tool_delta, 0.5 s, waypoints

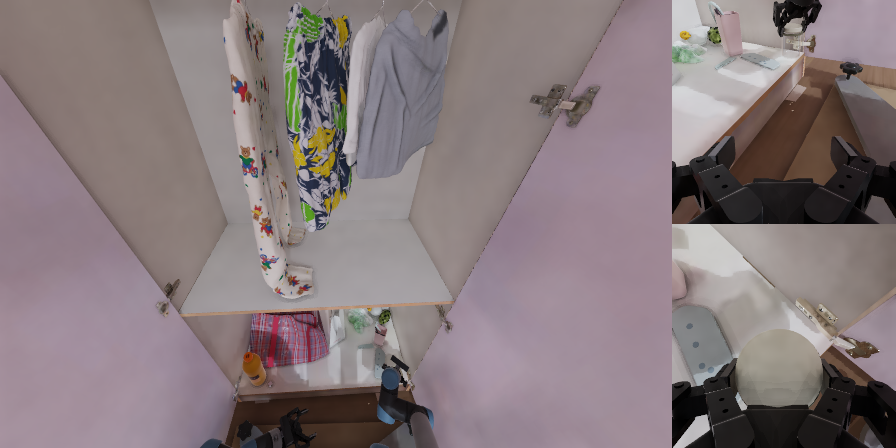R 336 1365 472, 31 88 36, 76 -1 -65, 64. L -105 1336 265, 79 45 42, 47 0 -88, 85. Camera 1463, 1 60 80, 100 -1 0

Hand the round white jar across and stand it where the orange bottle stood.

R503498492501501500460 L499500500500501500500
